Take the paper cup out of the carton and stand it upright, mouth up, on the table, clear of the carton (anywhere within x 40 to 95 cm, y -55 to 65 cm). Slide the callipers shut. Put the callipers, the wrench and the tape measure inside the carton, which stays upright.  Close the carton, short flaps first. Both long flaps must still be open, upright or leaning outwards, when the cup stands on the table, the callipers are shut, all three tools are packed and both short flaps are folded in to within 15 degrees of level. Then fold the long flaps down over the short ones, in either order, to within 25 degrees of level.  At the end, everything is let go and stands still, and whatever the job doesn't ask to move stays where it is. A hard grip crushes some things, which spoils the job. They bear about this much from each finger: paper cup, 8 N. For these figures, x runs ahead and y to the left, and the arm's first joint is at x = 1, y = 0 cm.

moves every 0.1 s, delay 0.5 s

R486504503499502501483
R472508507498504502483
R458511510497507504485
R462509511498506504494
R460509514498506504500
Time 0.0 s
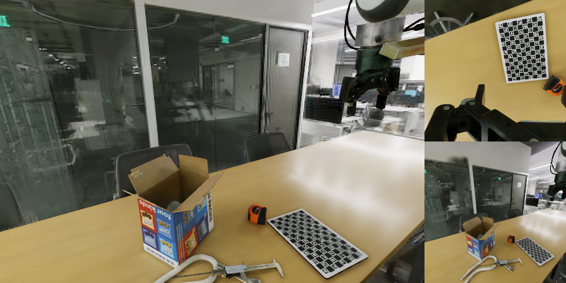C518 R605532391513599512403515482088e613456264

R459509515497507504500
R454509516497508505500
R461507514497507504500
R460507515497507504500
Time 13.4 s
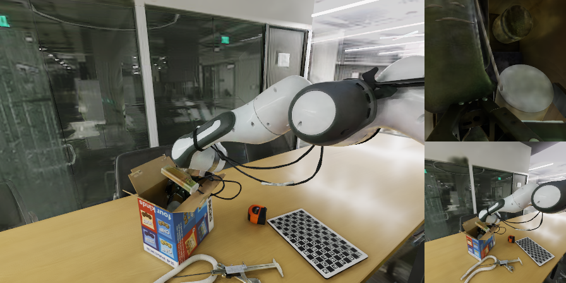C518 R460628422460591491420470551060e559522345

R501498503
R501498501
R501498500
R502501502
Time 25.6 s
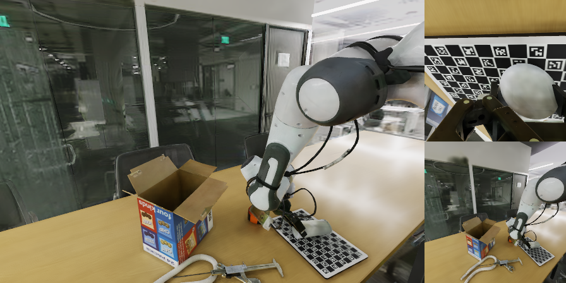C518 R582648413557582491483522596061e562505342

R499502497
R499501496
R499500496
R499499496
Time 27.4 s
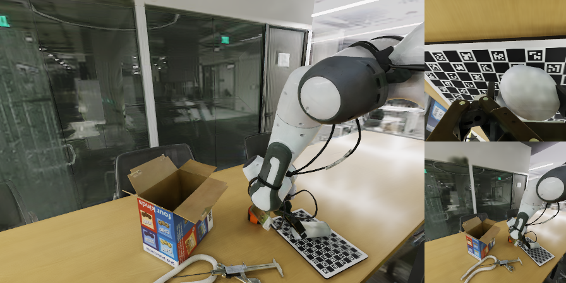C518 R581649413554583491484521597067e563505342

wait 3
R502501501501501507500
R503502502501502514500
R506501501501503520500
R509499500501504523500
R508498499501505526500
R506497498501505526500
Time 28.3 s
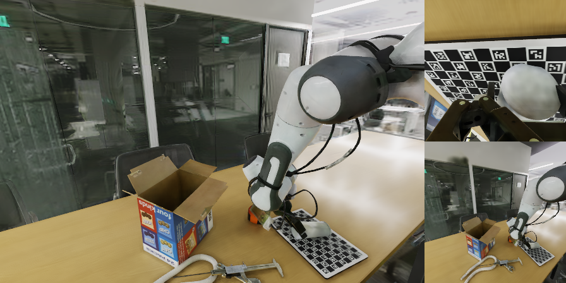C518 R581649413554584492484520597067e565504342

R504496497501504526500
R502496497501504526500
R501496498501504526500
R501496499502504526500
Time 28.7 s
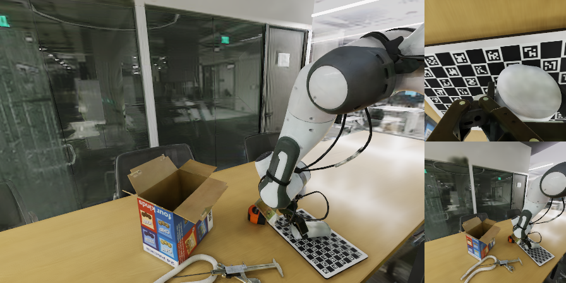C518 R584651415536593493484514598067e572500345

R502496500502504526500
R502497501502504525500
R502496502503504525500
R502496503503504525500
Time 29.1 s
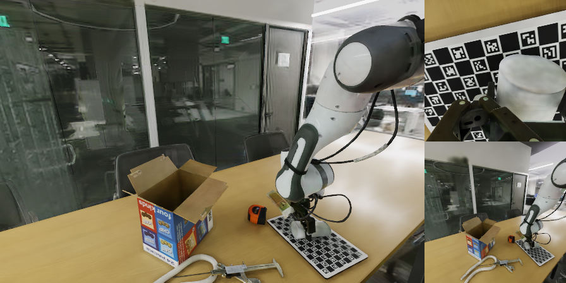C518 R586652415512599493487508599067e588496348

R500497504503502519500
R498499505502501512500
R495502505501501506500
R490502505501501504500
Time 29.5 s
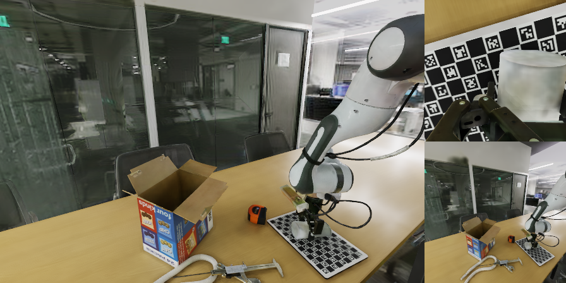C518 R588652414487599495490504599067e606494350

R489502506
R492501506
R497502506
R501502505
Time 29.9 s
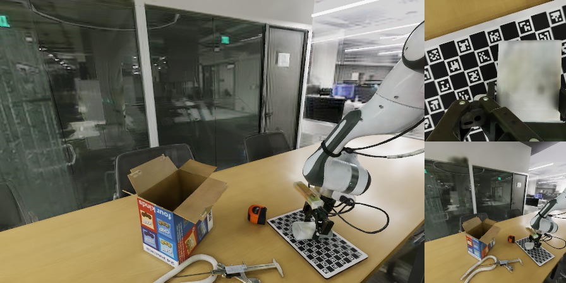C518 R590650414473596497492501600067e619495349

R503501505
R502501504
R501500503
hold
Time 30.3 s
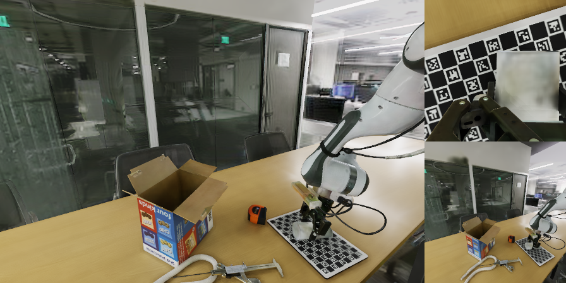C518 R587650414471596497492500600067e620495350

hold
hold
hold
hold
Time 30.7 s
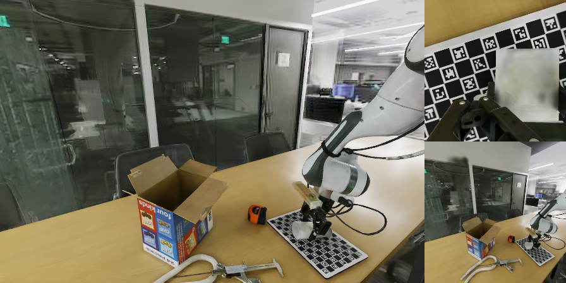C518 R588651415470595498493500600067e621496350

hold
R507500499
R515500500
R522500500
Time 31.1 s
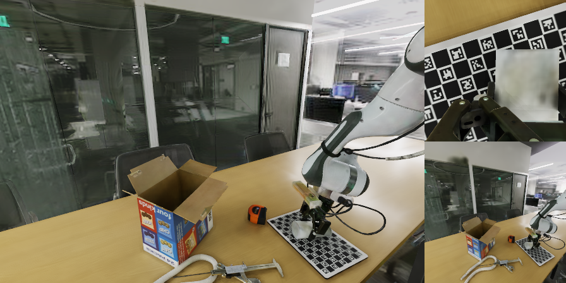C518 R588651416470595498493499600067e622496350

R527499501
R529499500
R528499500
R520499500
R512499499
R505502498
R502505498
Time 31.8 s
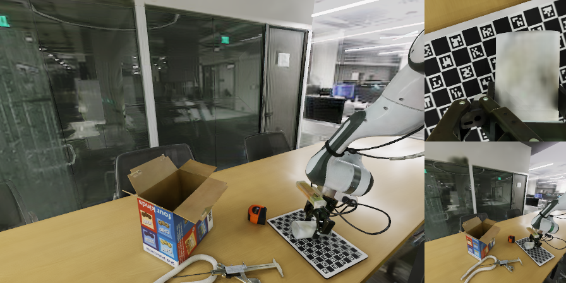C518 R594651416470595499493499600067e624497349

R501508498
R502510498
R502509498
R502509498
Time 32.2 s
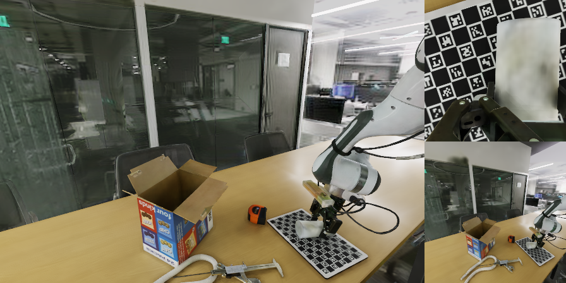C518 R598651417470595499493499600067e626497349

R502508499
R502507499
R502499499
R502490499
R502482499
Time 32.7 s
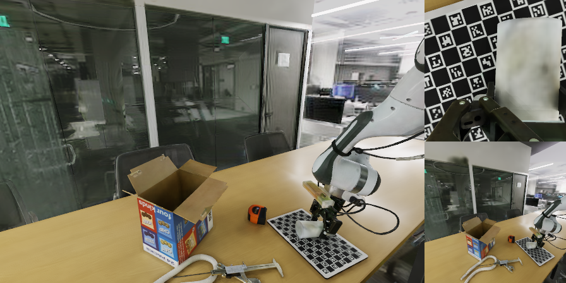C518 R598651417470595499493499600067e626497349

R502475498
R502476498
R502479496
R501484494
R500489492
R500491491
R500491491
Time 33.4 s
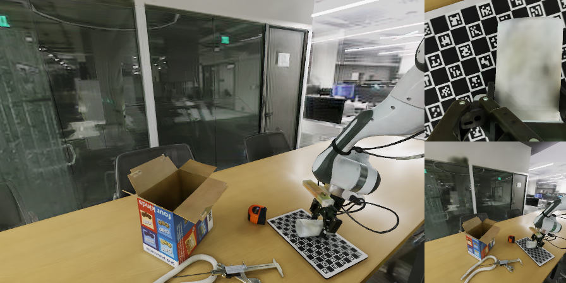C518 R598649418470595499492499600067e626496349

R500491493
R500492495
R500494497
R500498499
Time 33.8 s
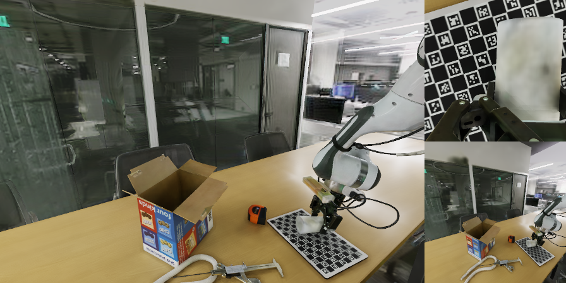C518 R599648418470595498492499600067e626494348

hold
R500502501
R500503501
R500503502
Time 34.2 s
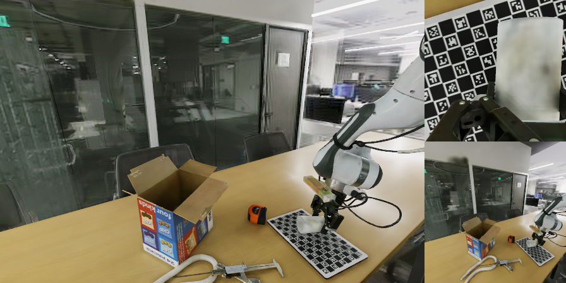C518 R599645416470595498492500600067e625493346

R500503502
R500503502
R500503502
R500502502
R500502502
R507496505501500492500
R514490508502500484500
R519483511504499477500
R520475514506498473500
R520470513506498472500
R522470510506498472500
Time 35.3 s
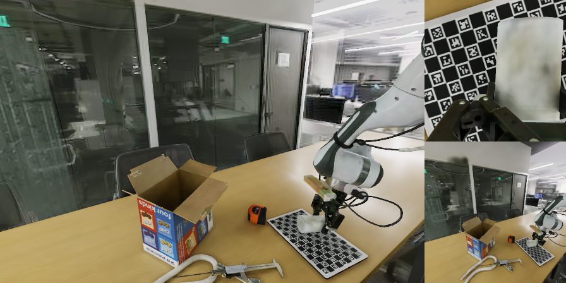C518 R599645416471596497493500600067e622491346

R524473507506498472500
R526477504505499473500
R526482503505499473500
R527486503504499473500
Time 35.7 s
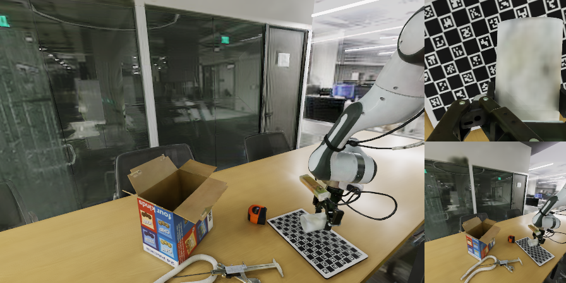C518 R605642420494600499493500600067e609488346

R528493504503498473500
R528499506503498473500
R529504509503498472500
R530505513503498471500
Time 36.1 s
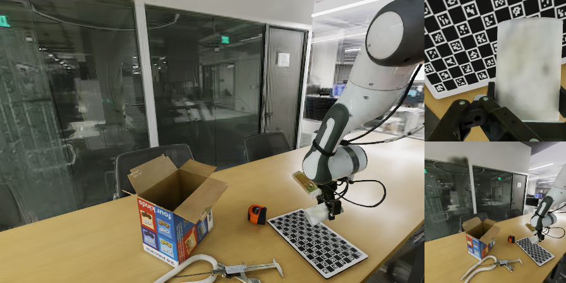C518 R611634424522597505492496600067e591486342

R530506516503497470500
R530506518503497470500
R531506518503497470500
R531505518503497469500
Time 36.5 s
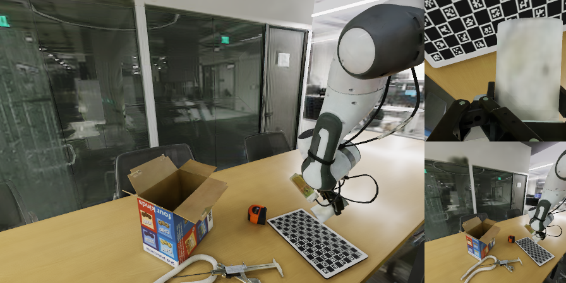C518 R618630424546588509492494600067e576490340

R531505518502496469500
R531505518502496469500
R531506518502496469500
R530507518502496470500
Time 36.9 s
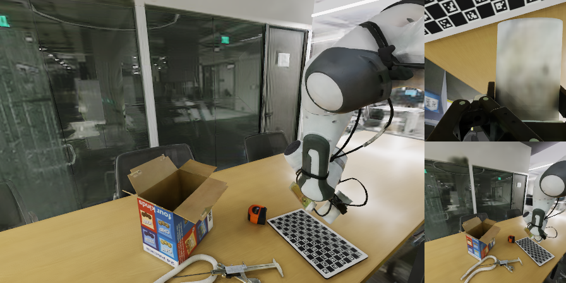C518 R625630427568573511492493599067e563501339

R523508515501496477500
R516513512500496484500
R511515509499497490500
R509516506498498493500
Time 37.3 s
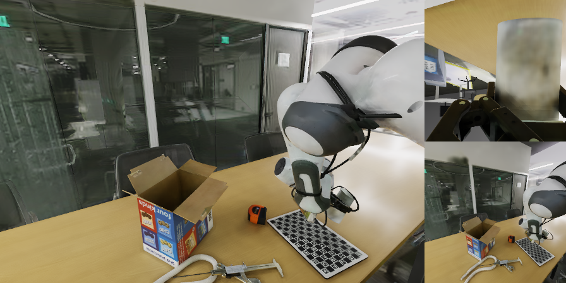C518 R633630430585551513490492599067e553516338

R508515504497498495500
R508515503497498496500
R508516501497499497500
R509517500497499498500
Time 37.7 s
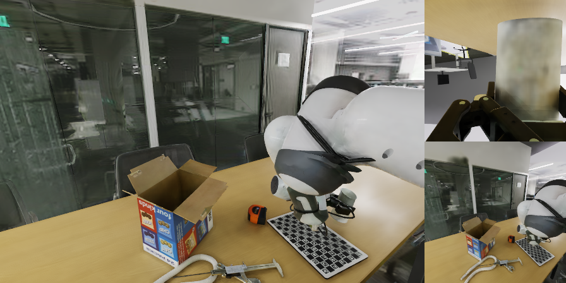C518 R637632433592536515487491599067e549529338

R509519499497499498500
R509517499497500499500
R508516498496500499500
R508514498496500500500
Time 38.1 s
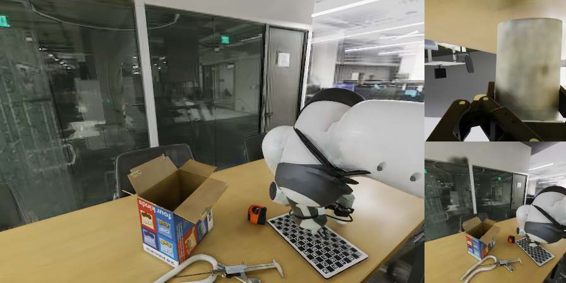C518 R637634434593532516486491599067e549534338

R507513497496500500521
R507513497496500500521
R507513496496500500519
R507511497496500500510
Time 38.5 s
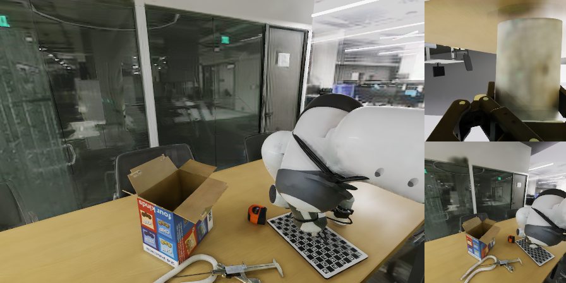C518 R637635435593531517485490598067e549536338

R505507499497500500500e508498507
R502503500
hold
R498498500
